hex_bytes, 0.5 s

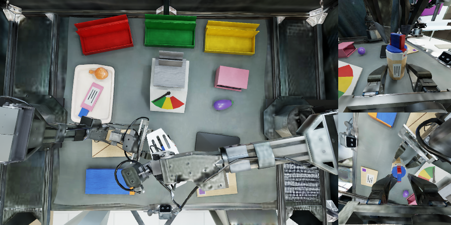R 6 569 -77, -3 100 0, -42 -1 91, 41. L 2 655 -77, 95 15 -26, -26 -2 -96, 52. Camera 705, 2 100 7, 100 -2 0

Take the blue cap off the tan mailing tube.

8017F37F280C8077DAFFF80880A8037F48037F9658
